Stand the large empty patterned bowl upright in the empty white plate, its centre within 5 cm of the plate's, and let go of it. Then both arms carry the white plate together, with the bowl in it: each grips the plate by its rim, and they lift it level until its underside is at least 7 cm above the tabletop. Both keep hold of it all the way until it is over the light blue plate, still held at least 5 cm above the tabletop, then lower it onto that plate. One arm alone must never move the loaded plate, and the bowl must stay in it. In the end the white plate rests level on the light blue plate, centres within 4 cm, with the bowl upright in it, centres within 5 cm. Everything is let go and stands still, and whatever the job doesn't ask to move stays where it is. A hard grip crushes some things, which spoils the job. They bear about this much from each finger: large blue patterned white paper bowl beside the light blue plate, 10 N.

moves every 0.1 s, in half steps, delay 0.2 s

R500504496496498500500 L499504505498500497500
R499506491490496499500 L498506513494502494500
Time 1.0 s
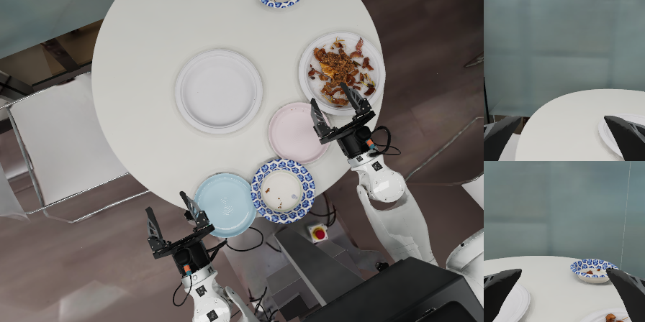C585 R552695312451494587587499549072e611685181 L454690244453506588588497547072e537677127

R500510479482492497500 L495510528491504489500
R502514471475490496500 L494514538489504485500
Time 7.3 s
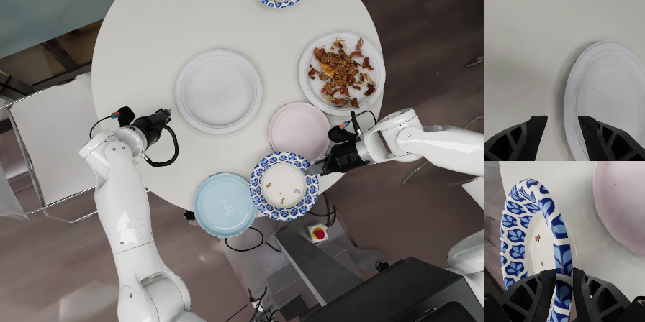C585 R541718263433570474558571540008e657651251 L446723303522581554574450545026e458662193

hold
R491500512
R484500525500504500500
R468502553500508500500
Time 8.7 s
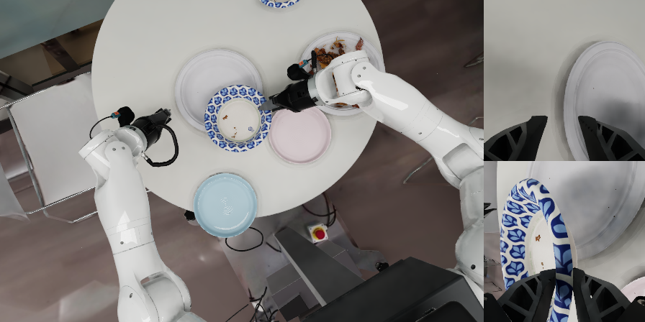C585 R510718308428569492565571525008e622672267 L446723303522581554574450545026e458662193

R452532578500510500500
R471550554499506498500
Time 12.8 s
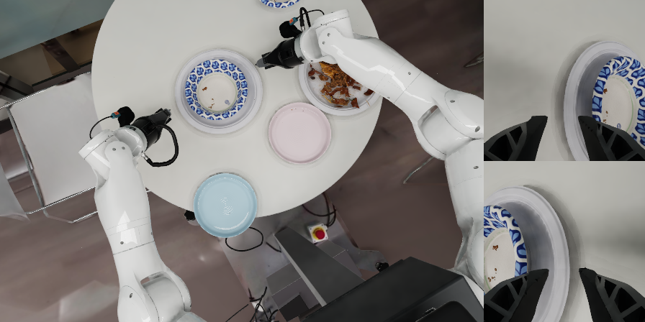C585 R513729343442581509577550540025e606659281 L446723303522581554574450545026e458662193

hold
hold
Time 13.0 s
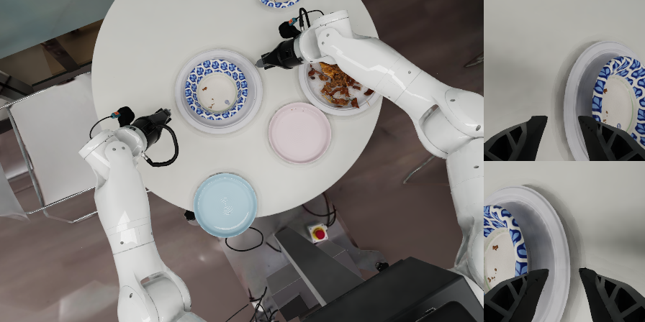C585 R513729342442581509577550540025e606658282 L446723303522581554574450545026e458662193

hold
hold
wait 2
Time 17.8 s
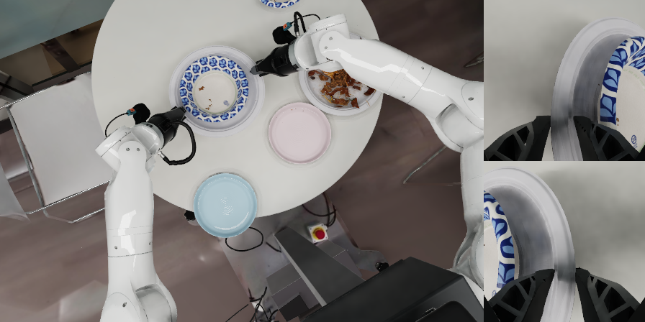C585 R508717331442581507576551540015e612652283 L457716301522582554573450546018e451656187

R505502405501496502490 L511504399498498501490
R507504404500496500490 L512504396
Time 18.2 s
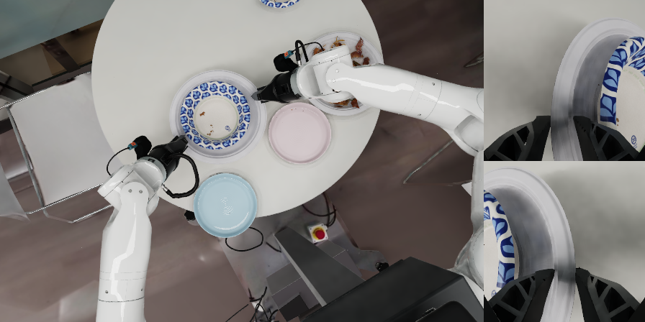C585 R509717313442581507575550543015e621652281 L458716282521581554572450548018e447651167

R505502405500496500490e523520480 L510504397
R504502406e519522480 L509504398500498500490
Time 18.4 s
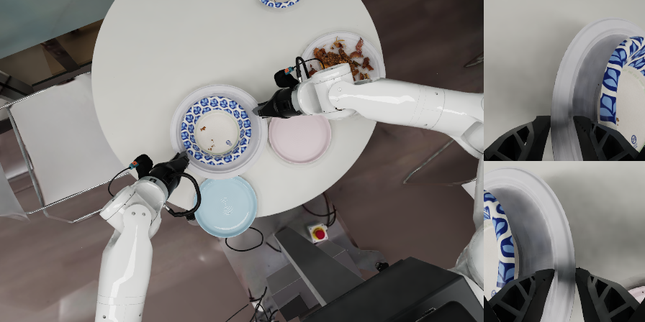C585 R509717303442581506575550544015e624653279 L459717272520581555571450549018e446647157

R504502406500496500490 L509504398500496500490
R506502406 L510506397
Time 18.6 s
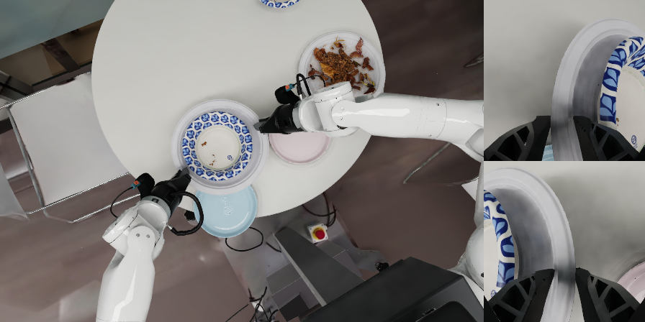C585 R509718293442581505574550545015e626655278 L460717261519581555571449549018e446641148

R507502404500496500490 L509508396498498501490
R506504406 L510508397
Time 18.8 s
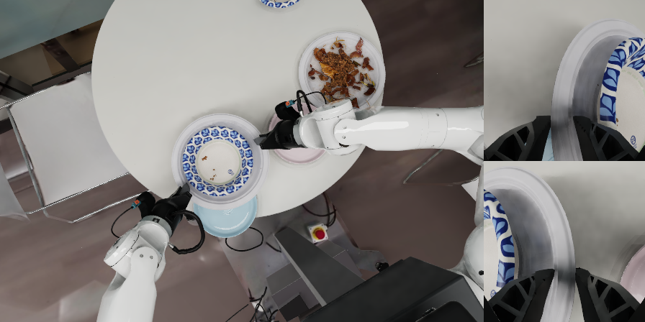C585 R510718283442581504574550546015e627656276 L461717251519581556570449550018e447633140

R506504409500496500490 L510508400498496501490
R505502424e500528484 L509508414
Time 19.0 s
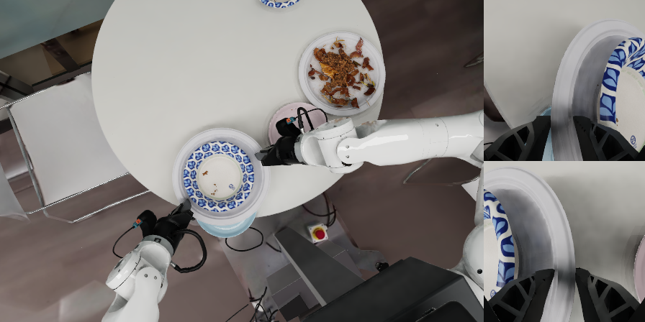C585 R510719274442581504573550547015e628658275 L462718241518581556570449551018e449624135

R504502435e499528482 L507506427
R501500458 L503504452e510454501
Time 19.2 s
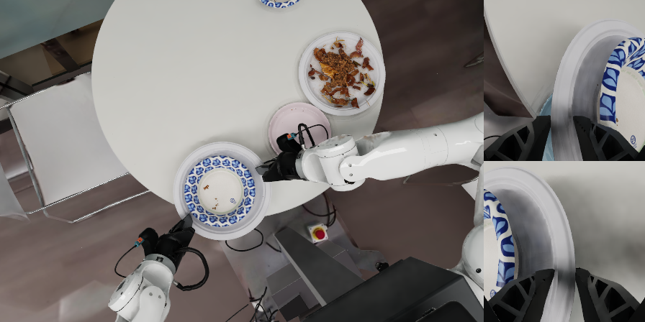C585 R511719265442581503572550548015e628660274 L463718231517581557569449552018e452616131

R499498475498498501490 L502504467e506468506
R498496492 L499502487
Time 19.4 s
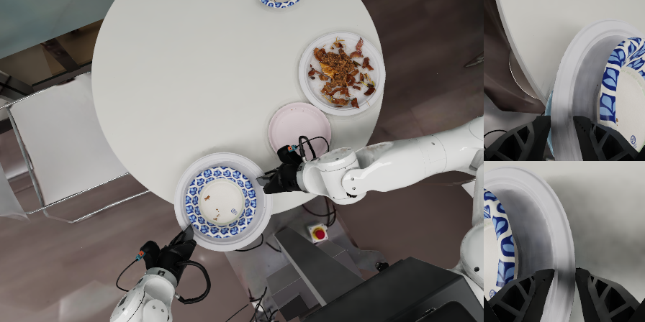C585 R511720259442582503572550548015e627662272 L463719225517581556569449552018e453610130

R497496499 L497502495
R498496501 L496502498
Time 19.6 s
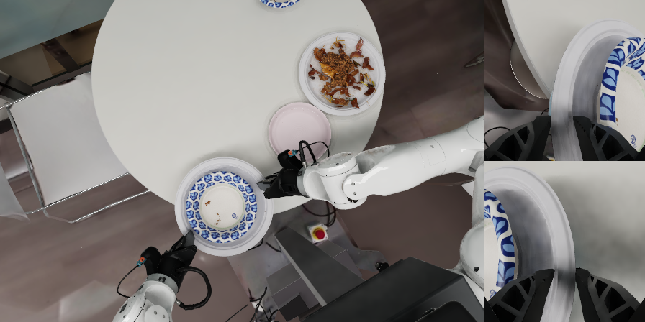C585 R512720257442582502572550548015e627663272 L464719223517581556569449552018e454607131

R498496501 L496502498
R498496501 L496502498
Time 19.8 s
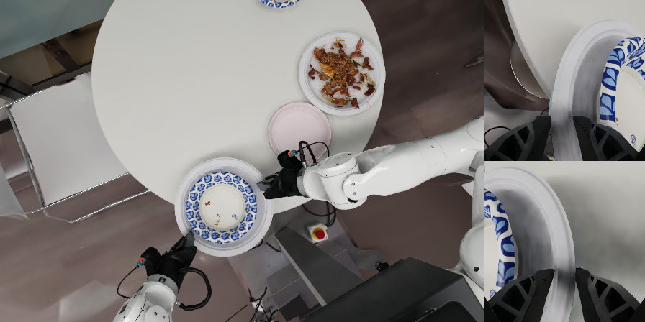C585 R511720256442581502572550548015e627663272 L464719222517581556569449552018e454607131

R498496501 L496502498
R498496501 L496502498
R498496501 L496502498
R497498502 L496502498
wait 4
R499506503503502501490 L500508500
R501514502 L500516500501498502490
R503534498503500501490 L503534498
R505546497 L505546497503500501490
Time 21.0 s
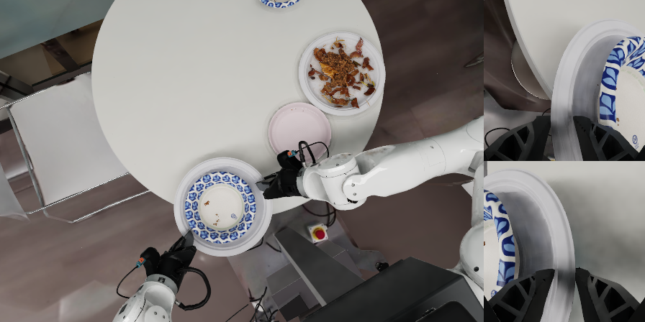C585 R511720257441581503572550548015e627663271 L463719223516581557569450552018e453608131

R507550496 L505548497
R505546497 L503542498
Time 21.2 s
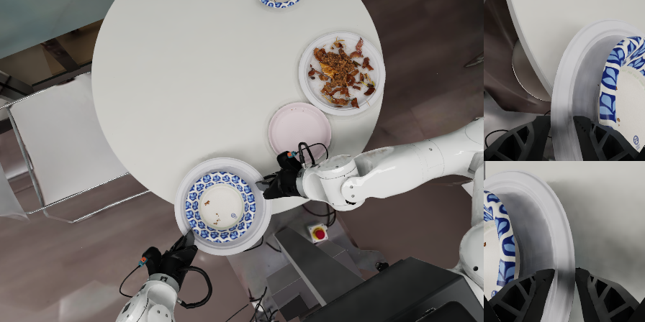C585 R511723257440580504571550549015e628664271 L463723223515580557569450552018e453611131

R503538498 L502532499
R503530498 L503524498
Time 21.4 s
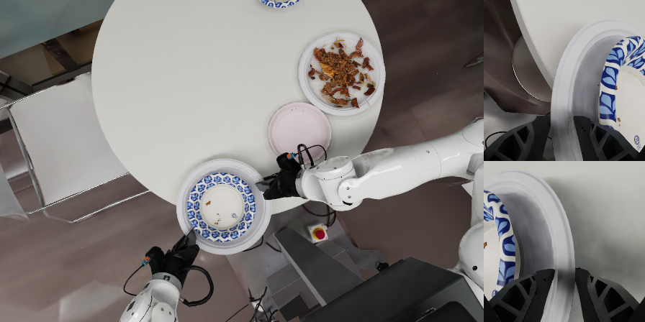C585 R511727257440580504571551549015e628665270 L463728222515580558570450551018e451614132

R504520500 L503514501
R504514500 L503508501
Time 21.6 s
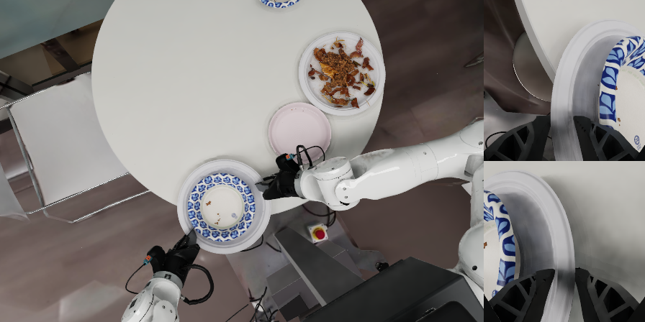C585 R511730256440580503571551549015e627666269 L463731222515580558570450551018e451617132

R504508500 L503504501
R504508500 L503502501
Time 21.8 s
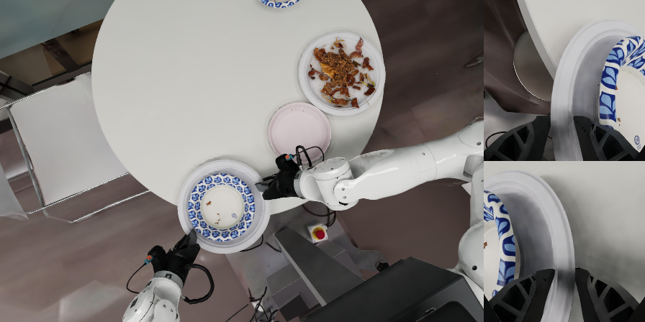C585 R511731256440580503571551549015e627666269 L463732222515580558569450551018e451618133

R504506500 L504500502
R504506500 L504500502
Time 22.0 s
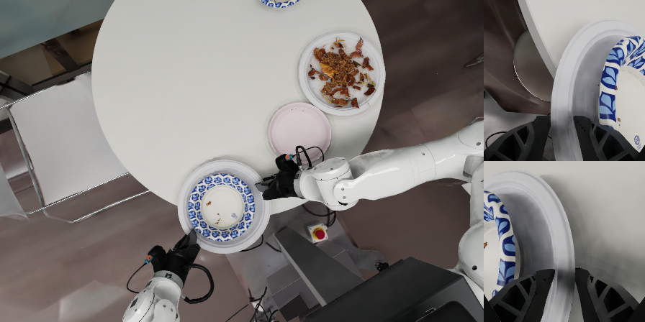C585 R511732256441580503571550549015e627667269 L463732222515580558569450552018e451618133

R504506500 L504500502
R504504500
R504504500
R503504501
R503502501
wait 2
R503502501503500501514 L501498502500500500514
R503502501503500501512 L501498502500500500509
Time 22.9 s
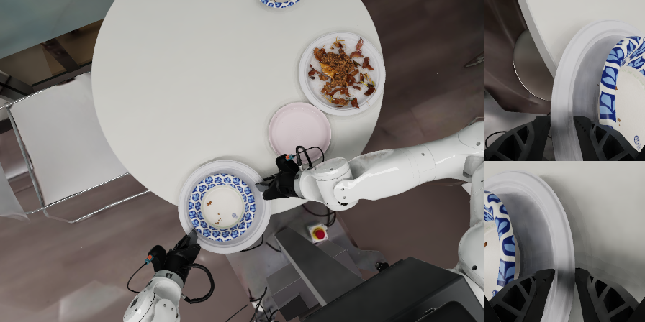C585 R511732256441580504571550549015e627667269 L464732222515580558569450552018e450618133

R499498498498500501509 L500498500500500500506
R491492492
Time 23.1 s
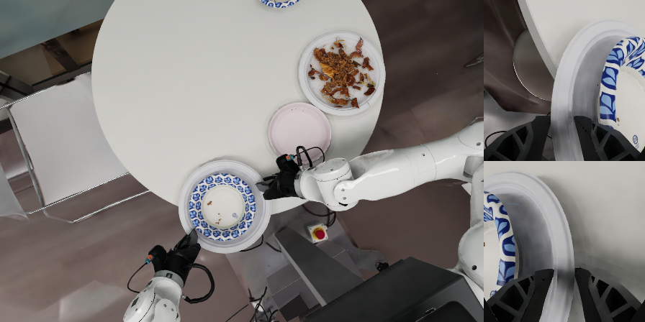C585 R512733257441581505572549549021e628666269 L464733222515580557569450552023e451618133

R491492496 L503498501
R495494499 L504498502
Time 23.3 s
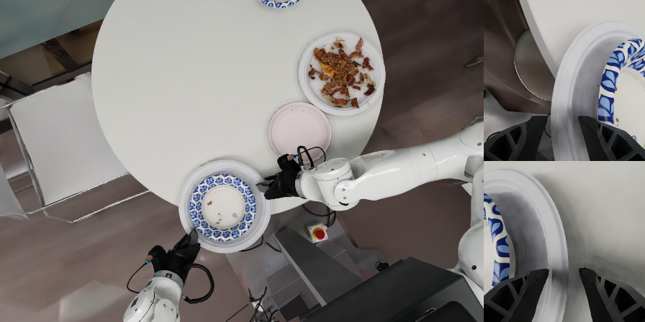C585 R513733257442581504572549549025e628666269 L463733222515581557569450552027e451618133

R498490501 L499492498
R503484505 L495486496
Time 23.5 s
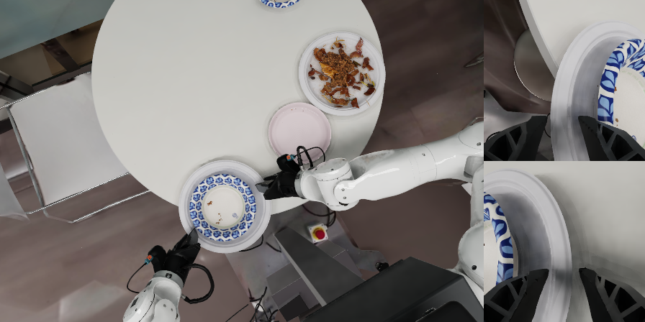C585 R512733257441581504572550549025e628666269 L463732222515580557569450552027e451618133

R516472512 L485474490
R523462517 L479464484
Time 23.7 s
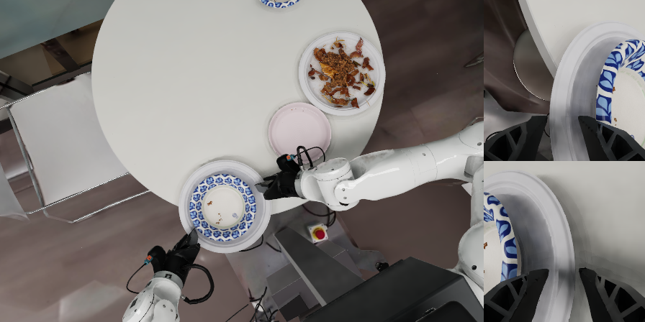C585 R512732257441580504571550549025e628666269 L463732222515580557569450552027e451617132

R532458523 L468460477
R539458528 L462460471
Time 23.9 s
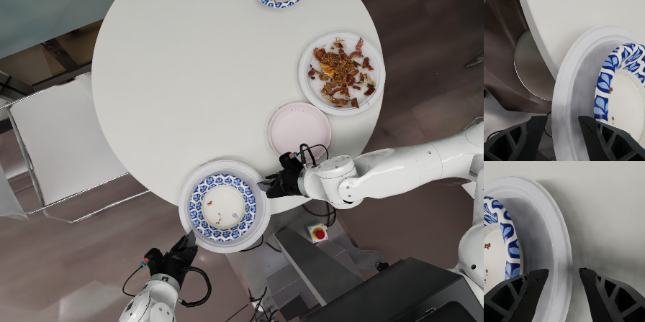C585 R514729258441581504571550549025e630664269 L461729220516580557569450552027e452614132

R532468523 L467472475
R521478516 L473484481
